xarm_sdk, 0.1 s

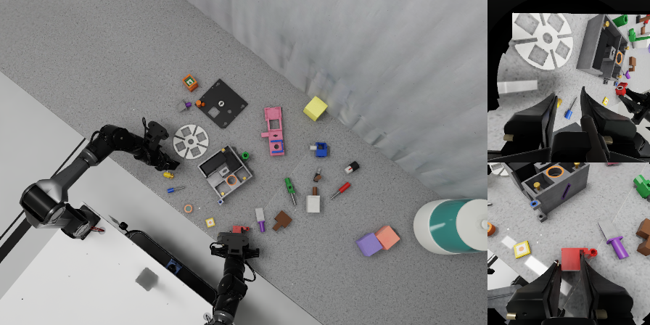R 277 -151 24, 55 38 -74, 57 -82 0, 26. L 327 153 75, 22 -54 -81, -4 -84 55, 35. Camera 274 -165 1503, 13 9 -99, 61 -79 1
right.set_servo_cartesian([277.0, -150.7, 24.3, 180.0, -41.9, 34.6])
right.set_gripper_position(223)
left.set_servo_cartesian([326.6, 152.8, 75.0, 146.1, -11.7, 5.1])
left.set_gripper_position(303)

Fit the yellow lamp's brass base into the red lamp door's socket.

right.set_servo_cartesian([277.1, -150.7, 24.3, 179.9, -42.0, 34.6])
right.set_gripper_position(0)
left.set_servo_cartesian([318.6, 154.7, 73.1, 143.3, 1.6, 24.5])
left.set_gripper_position(292)
